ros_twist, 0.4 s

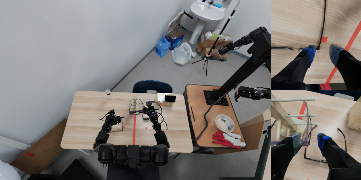R 427 -106 203, 72 20 -66, 25 -97 -2, 23. L 314 145 100, 18 -22 -96, 30 -91 27, 23. Camera -117 7 1362, 53 -1 -85, 3 -100 3

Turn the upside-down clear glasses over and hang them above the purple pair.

right_twist: {linear: {x: -0.122, y: 0.006, z: -0.009}, angular: {x: 0.10, y: -0.24, z: 0.19}}
right_gripper: {position: 0.024}
left_twist: {linear: {x: -0.014, y: -0.035, z: -0.027}, angular: {x: 0.35, y: 0.18, z: -0.22}}
left_gripper: {position: 0.024}
